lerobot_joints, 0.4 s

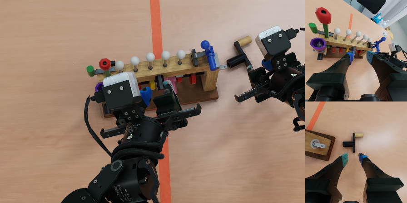R joints 22 31 -39 54 37 12 -19, 364 -196 48, 60 24 -76, 38 -92 0, 25. L joints 3 -14 45 105 -45 44 9, 290 1 169, 82 -24 -52, 5 -88 48, 30. Camera 40 25 918, 30 -2 -95, -6 -100 0
{"right_j1.pos": 22.4, "right_j2.pos": 31.0, "right_j3.pos": -38.8, "right_j4.pos": 53.8, "right_j5.pos": 36.8, "right_j6.pos": 12.0, "right_j7.pos": -18.5, "right_grip.pos": 27, "left_j1.pos": 2.9, "left_j2.pos": -13.9, "left_j3.pos": 44.8, "left_j4.pos": 104.6, "left_j5.pos": -45.4, "left_j6.pos": 43.6, "left_j7.pos": 8.9, "left_grip.pos": 32}

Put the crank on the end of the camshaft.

{"right_j1.pos": 22.2, "right_j2.pos": 30.6, "right_j3.pos": -38.6, "right_j4.pos": 54.0, "right_j5.pos": 36.8, "right_j6.pos": 11.4, "right_j7.pos": -17.8, "right_grip.pos": 27, "left_j1.pos": 14.0, "left_j2.pos": -12.3, "left_j3.pos": 37.7, "left_j4.pos": 102.0, "left_j5.pos": -15.2, "left_j6.pos": 44.4, "left_j7.pos": 19.5, "left_grip.pos": 39}
